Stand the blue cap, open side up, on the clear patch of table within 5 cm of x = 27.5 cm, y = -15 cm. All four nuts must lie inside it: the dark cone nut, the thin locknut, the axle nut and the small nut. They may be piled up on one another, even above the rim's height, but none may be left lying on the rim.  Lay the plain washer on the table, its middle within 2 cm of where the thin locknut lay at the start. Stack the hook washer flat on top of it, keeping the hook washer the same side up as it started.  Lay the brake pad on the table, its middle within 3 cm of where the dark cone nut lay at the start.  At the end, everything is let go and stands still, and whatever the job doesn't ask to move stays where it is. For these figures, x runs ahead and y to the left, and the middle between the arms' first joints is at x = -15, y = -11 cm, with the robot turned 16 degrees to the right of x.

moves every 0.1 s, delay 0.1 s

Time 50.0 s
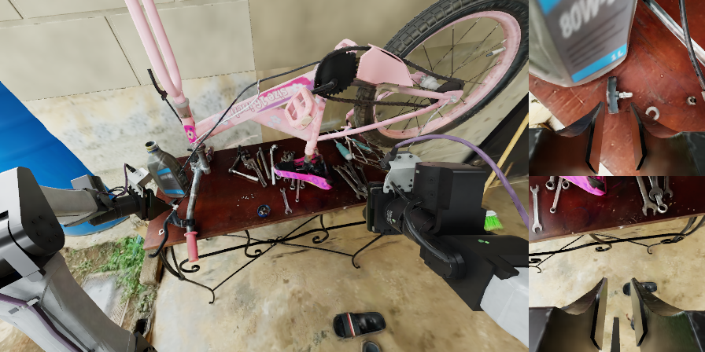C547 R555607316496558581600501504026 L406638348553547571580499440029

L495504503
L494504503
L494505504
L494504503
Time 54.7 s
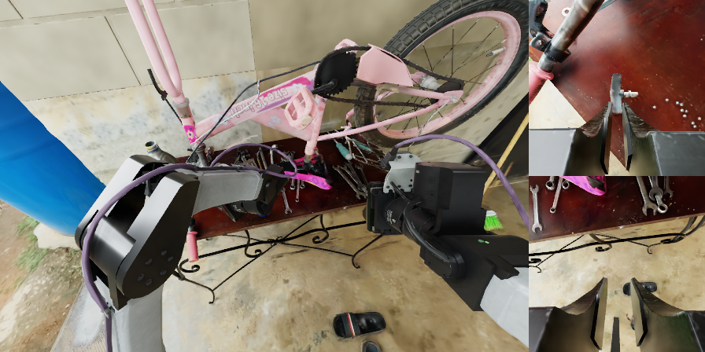C547 R555607316496558581600501504026 L459633335425549544551502586011

L493520501506497502490
L496519498504500504490
L496511498504500504490
L496503500505500503490
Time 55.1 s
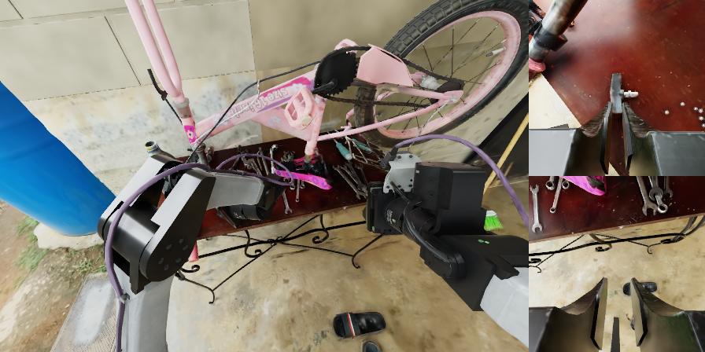C547 R555607316496558581600501504026 L458640335424550541548502588011

L496501501505499503490
L496501501505499503490
L496500501504499503490
L496500501504500503490
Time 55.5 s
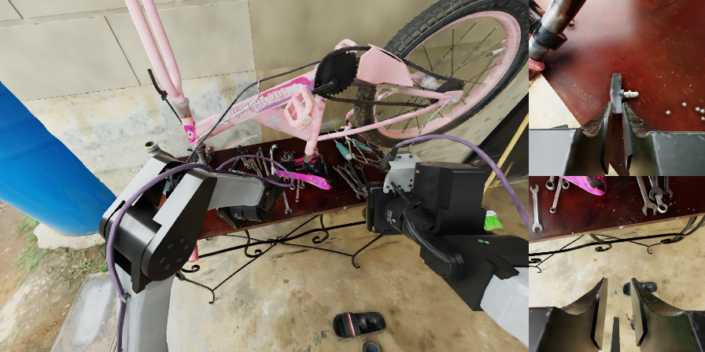C547 R555607316496558581600501504026 L458641335424550541548501588011

L496500500503500503490
L496500500502500503490
L497499500
L497499500
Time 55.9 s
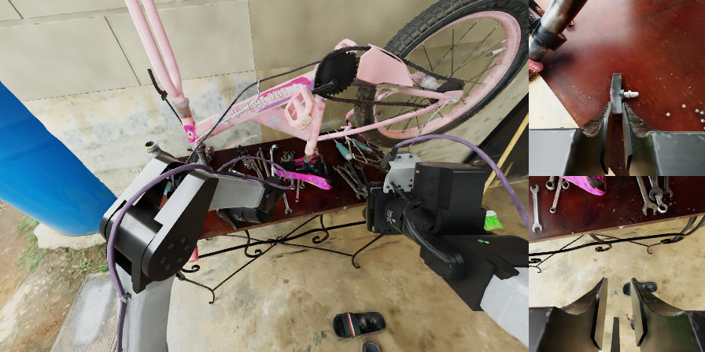C547 R555607316496558581600501504026 L458641335423548542548499588011

L498499499
L498499499
hold
hold
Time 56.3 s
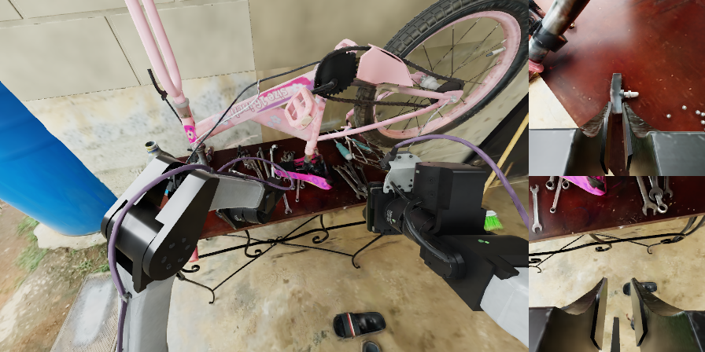C547 R555607316496558581600501504026 L457641335422547542547499588011

hold
L500499500500500500514
L500499499500500500514
L500499499500500500512
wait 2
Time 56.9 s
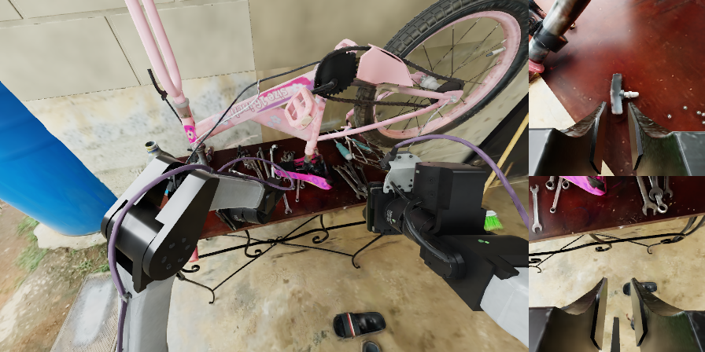C547 R555607316496558581600501504026 L457641335422546542547499588024

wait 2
L501477500
L501456501500501499500
R486496507505496500500 L499456497497504495500
R473492515510493501500 L500459496497506490500
R451493521516486502500 L494469483491512483500
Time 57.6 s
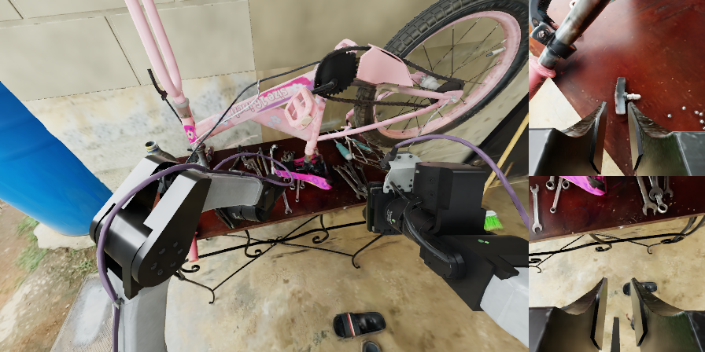C547 R554607316495558582600501505026 L457635334423547543549501587024

R435493525520481503500 L486483470484517479500
R420496525521476505500 L475484466479521473500
R412493525523472506500 L472478470478524468500
R409493524523471508500 L467469482477523466500
